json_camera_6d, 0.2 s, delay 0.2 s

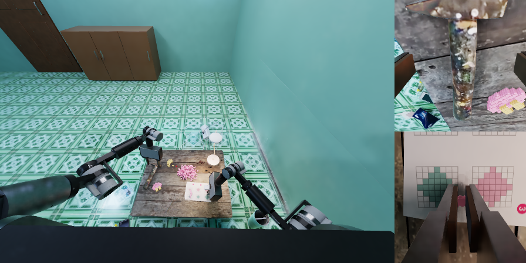R 73 402 880, -26 66 70, 2 -73 69, 6. L -317 239 972, -6 83 55, 98 16 -15, 73. Base. Camera 940, 0 -69 -73
{"right": {"position": [0.073, 0.402, 0.880], "rotation": [-0.965, -0.193, -0.180, 0.017, -0.727, 0.686], "gripper": 0.006}, "left": {"position": [-0.317, 0.239, 0.972], "rotation": [0.212, -0.531, 0.820, 0.976, 0.163, -0.147], "gripper": 0.073}, "base": [0.000, 0.000, 0.000]}

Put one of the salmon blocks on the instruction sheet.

{"right": {"position": [0.073, 0.408, 0.886], "rotation": [-0.965, -0.189, -0.183, 0.011, -0.726, 0.687], "gripper": 0.020}, "left": {"position": [-0.317, 0.239, 0.972], "rotation": [0.212, -0.531, 0.820, 0.976, 0.163, -0.147], "gripper": 0.074}, "base": [0.000, 0.000, 0.000]}
